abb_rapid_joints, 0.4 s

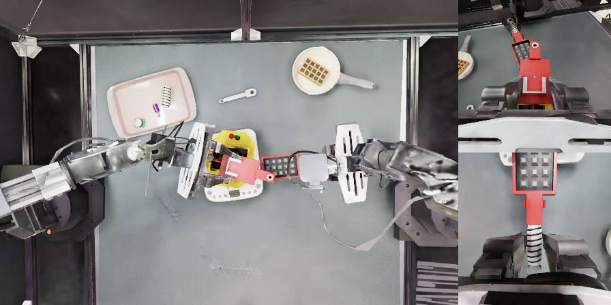R joints -26 -12 39 13 50 -39, 109 -177 123, -6 29 -96, 99 11 -3, 19. L joints 25 1 34 -70 28 -88, 101 29 166, -19 -76 -62, -97 25 -1, 37. Camera 149 -1 773, -3 6 -100, 0 -100 -6
T_ROB_R: MoveAbsJ [-25.7,-11.5,38.8,12.8,49.7,-38.8], vmax, fine, tool0;
T_ROB_R: g_MoveTo 19.1;
T_ROB_L: MoveAbsJ [24.9,1.2,33.5,-69.7,28.0,-87.7], vmax, fine, tool0;
T_ROB_L: g_MoveTo 36.6;

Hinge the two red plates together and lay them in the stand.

T_ROB_R: MoveAbsJ [-16.8,-4.4,27.2,6.6,52.2,-20.1], vmax, fine, tool0;
T_ROB_R: g_MoveTo 0.0;
T_ROB_L: MoveAbsJ [32.0,-0.7,32.2,-69.1,30.4,-88.8], vmax, fine, tool0;
T_ROB_L: g_MoveTo 0.0;
